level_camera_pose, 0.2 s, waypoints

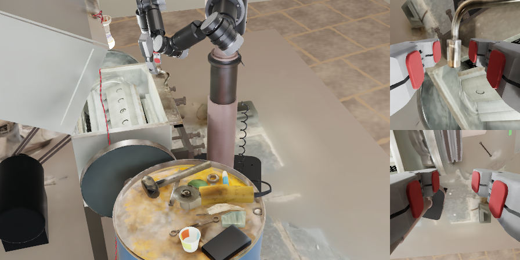R -297 1137 2459, -14 99 -3, -11 1 99, 64. L -196 1254 2147, 11 94 33, -26 35 -90, 56. Base. Head 14 58. Camera 1378, 0 61 79, 100 0 0
R426784865486599497489501599064 L451813787511594533474535410056 B500500500 E500500

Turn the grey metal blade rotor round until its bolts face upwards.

L450808785511594533474535410055 E499501
